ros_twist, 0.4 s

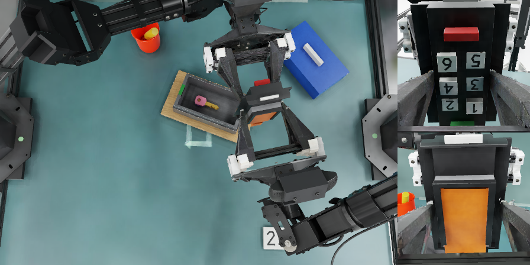R 5 -110 209, 98 22 1, 22 -98 -1, 61. L 37 -102 210, -98 -19 -1, -19 98 1, 48. Camera -149 -7 769, 21 1 -98, 0 -100 -1

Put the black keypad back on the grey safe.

right_twist: {linear: {x: -0.094, y: -0.014, z: 0.001}, angular: {x: -0.08, y: 0.03, z: 0.26}}
right_gripper: {position: 0.062}
left_twist: {linear: {x: 0.000, y: 0.000, z: 0.000}, angular: {x: 0.00, y: 0.00, z: 0.00}}
left_gripper: {position: 0.004}
